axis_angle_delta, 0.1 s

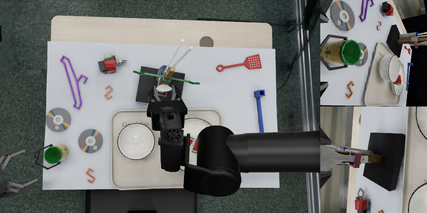R 377 -49 192, 67 1 -74, -7 100 -4, 42. L 166 335 77, 36 -79 -50, -91 -41 0, 86. Camera 298 16 867, 6 -8 -100, 1 -100 8

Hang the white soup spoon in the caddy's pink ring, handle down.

right position: -0.2 0.0 -0.8; rotation: 0.25 0.97 -0.05 0.4; gripper: 0.0
left position: 0.0 0.0 0.0; gripper: 8.7
